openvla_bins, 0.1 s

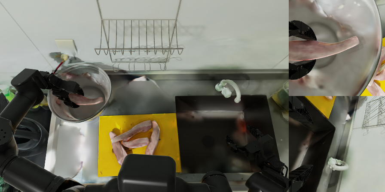R 433 163 1084, -34 -53 77, 92 -38 14, 105. L -342 21 1187, 36 41 84, -30 90 -32, 55. Camera 1239, 2 -34 -94

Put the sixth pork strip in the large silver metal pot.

128 128 128 128 128 128 255 128 132 139 128 128 128 34
